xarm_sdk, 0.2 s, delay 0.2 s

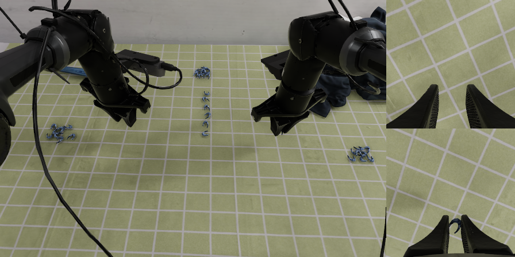R 449 -153 56, 12 4 -99, 35 -94 1, 13. L 473 158 64, 14 -9 -99, -47 -88 1, 24. Camera 11 18 525, 68 0 -73, 0 -100 -1
right.set_servo_cartesian([449.1, -152.5, 56.2, 179.6, -7.3, 20.8])
right.set_gripper_position(111)
left.set_servo_cartesian([473.4, 158.0, 63.8, 179.3, -9.8, -28.0])
left.set_gripper_position(208)

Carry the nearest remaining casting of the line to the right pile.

right.set_servo_cartesian([444.9, -225.4, 55.0, 179.9, -4.2, 16.9])
right.set_gripper_position(0)
left.set_servo_cartesian([477.5, 83.7, 55.1, 179.4, -12.3, -31.0])
